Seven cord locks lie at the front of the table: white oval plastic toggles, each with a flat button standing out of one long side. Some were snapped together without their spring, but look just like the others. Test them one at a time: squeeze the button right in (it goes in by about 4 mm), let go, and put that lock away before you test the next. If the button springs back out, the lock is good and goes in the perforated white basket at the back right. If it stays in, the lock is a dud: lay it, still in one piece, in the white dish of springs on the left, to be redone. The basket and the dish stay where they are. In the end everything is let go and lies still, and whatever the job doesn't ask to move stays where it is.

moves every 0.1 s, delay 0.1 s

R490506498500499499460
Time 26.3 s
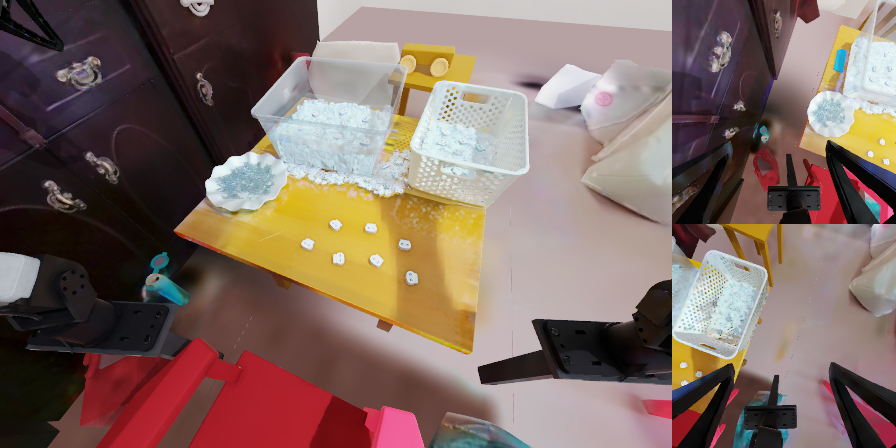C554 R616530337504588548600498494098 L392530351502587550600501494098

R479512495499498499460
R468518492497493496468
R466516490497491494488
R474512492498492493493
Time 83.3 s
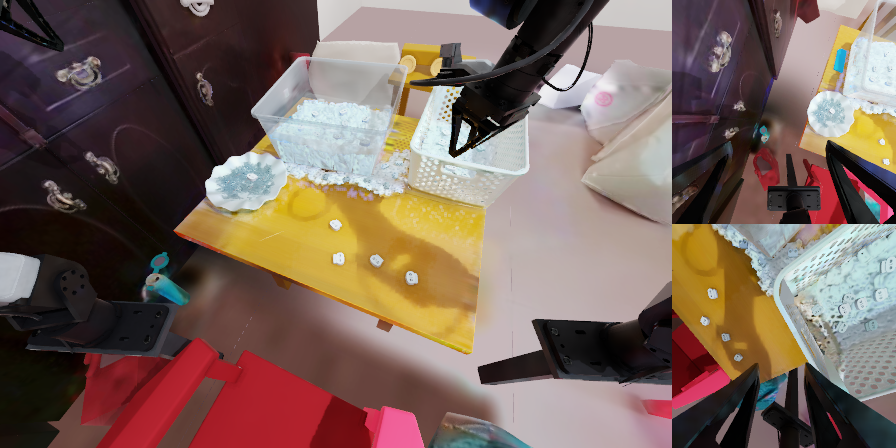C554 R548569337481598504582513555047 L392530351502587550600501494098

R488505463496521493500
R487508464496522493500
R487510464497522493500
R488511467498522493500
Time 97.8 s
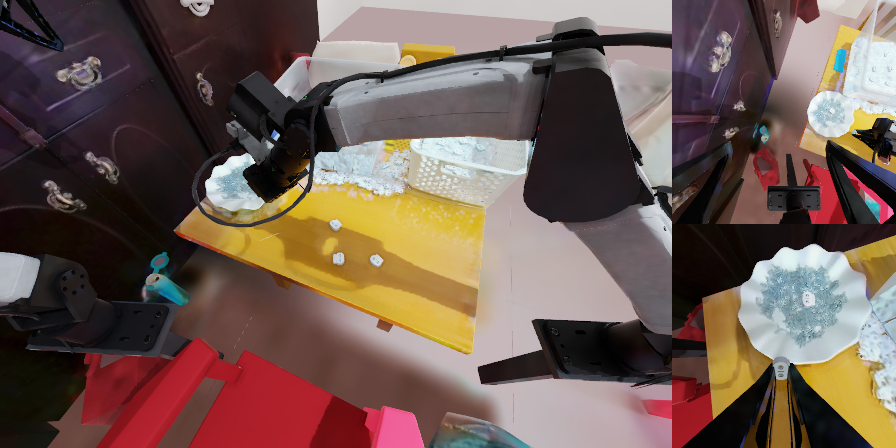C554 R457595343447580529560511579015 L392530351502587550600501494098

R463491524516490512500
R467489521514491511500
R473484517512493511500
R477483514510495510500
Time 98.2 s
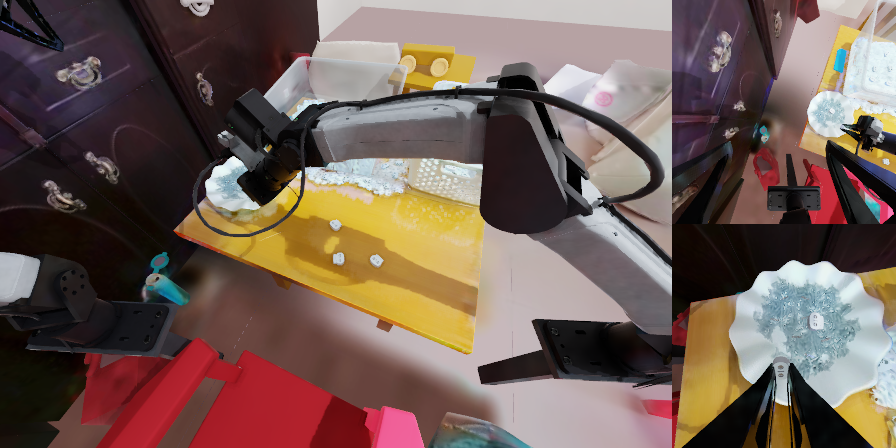C554 R450600348443576532553504584015 L392530351502587550600501494098

R480484512508496510500
R481485512507497510500
R482488511506497510500
R483489511506498509500
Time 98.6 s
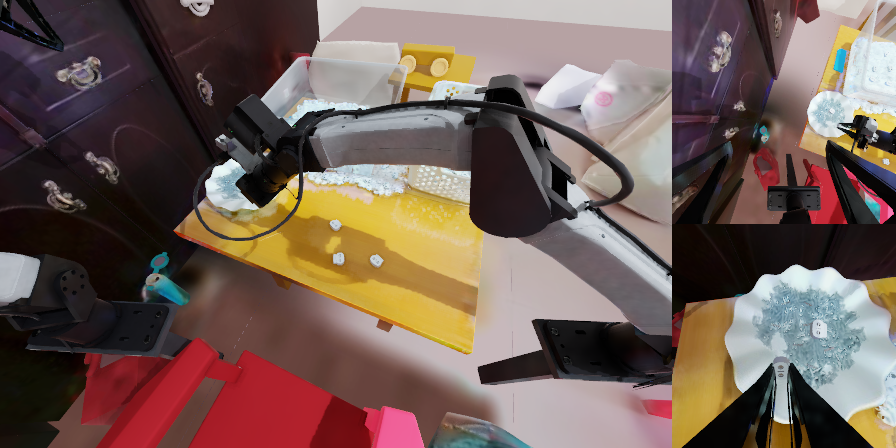C554 R449602349441574533551502586015 L392530351502587550600501494098

R483488511506498509500
R483487511506498509500
R484486510505498509500
R486486509505498508500
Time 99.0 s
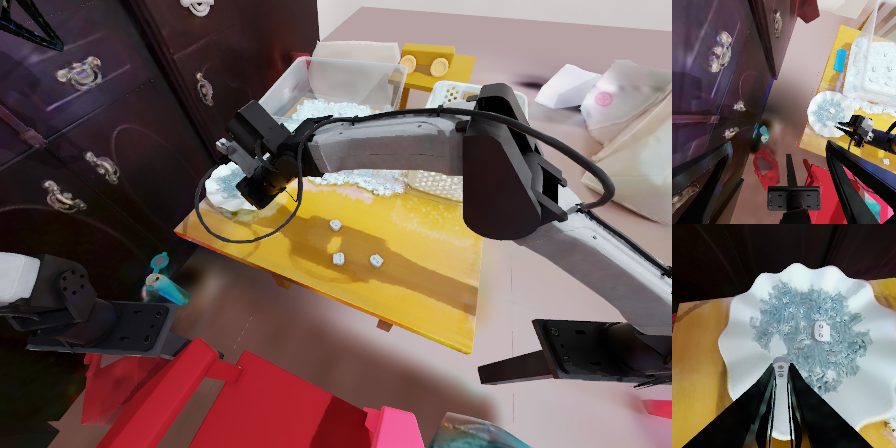C554 R447604350440573534551502586015 L392530351502587550600501494098

R487486508505498508500
R488486508505498508500
R488486507504498508500
R488486507504498507500
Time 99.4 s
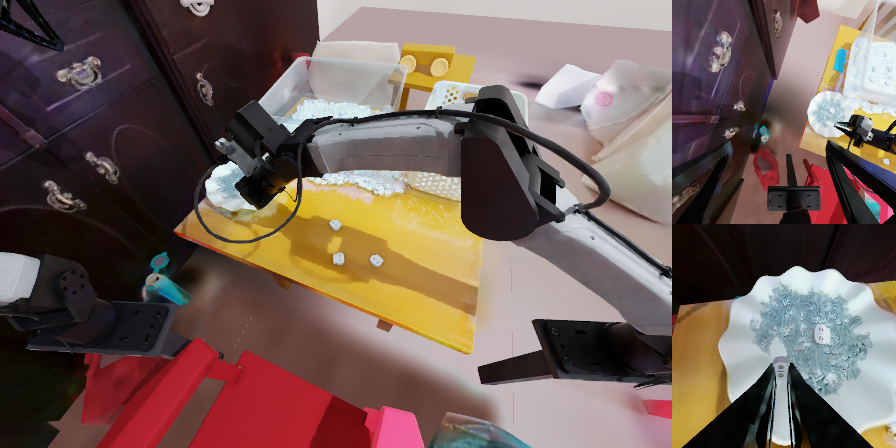C554 R447604350440572534551502586015 L392530351502587550600501494098

R489487507504498507500
R489487507504498507500
R489486507504498507500
R489485507504498507500
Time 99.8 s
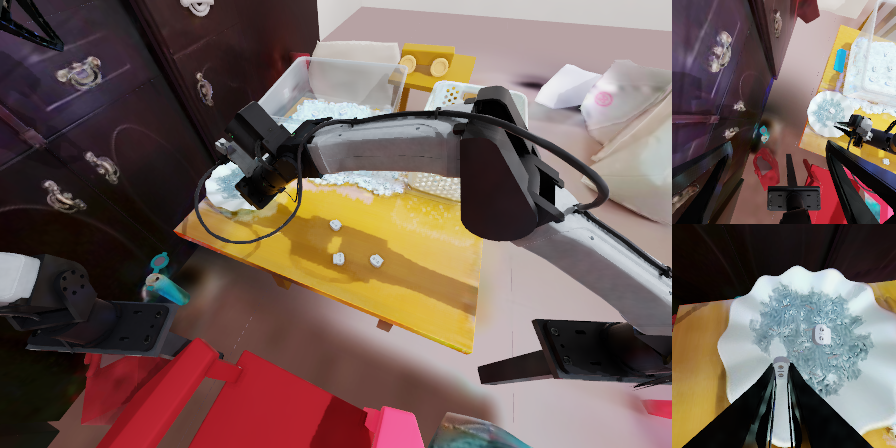C554 R447604350440572534551502586015 L392530351502587550600501494098

R489485507504498507500
R489486507504498507500
R489485507504498507500
R489486507504498507500
R489485507504498507500
R489485507504498507500
R489485507504498507500
R489485507504498507500
R489485507504498507500
R489486506504498507500
R491488505503499506500
R493490503502499505500
R495493501501499503500
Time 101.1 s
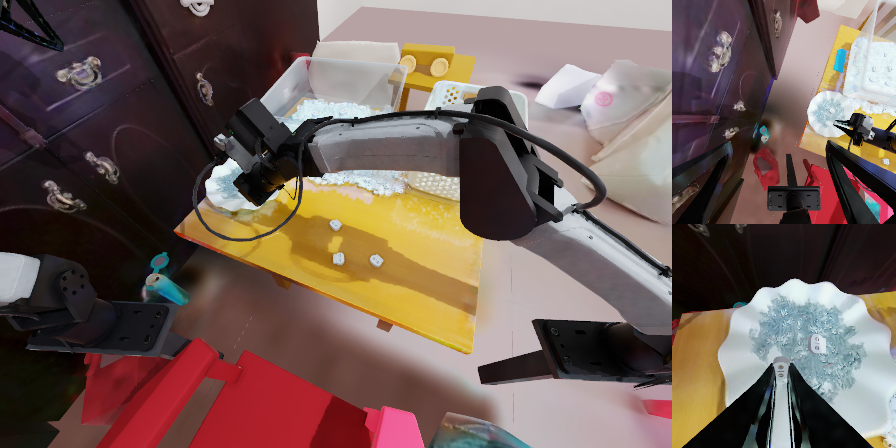C554 R445602352437569536550501586015 L392530351502587550600501494098

R495494500501499503500
R496495500
R496495500
R497496500
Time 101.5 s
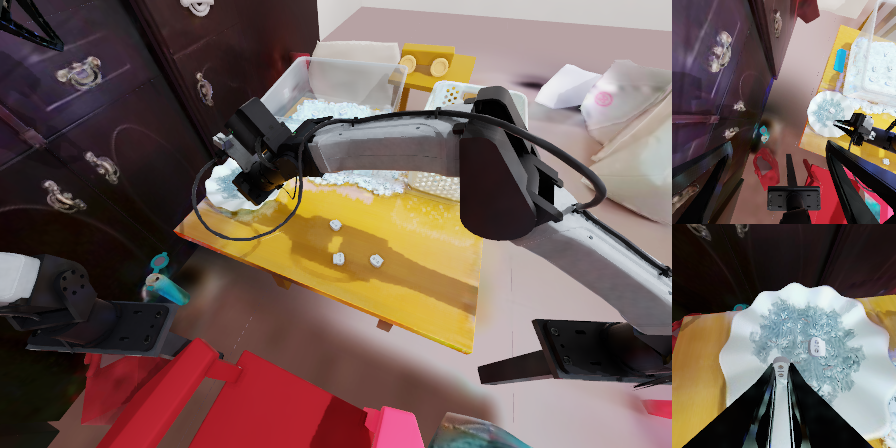C554 R445601352436568536550501586015 L392530351502587550600501494098

R497496500500499502515
R497497499500499501515
R497497499500499501511
R498497499
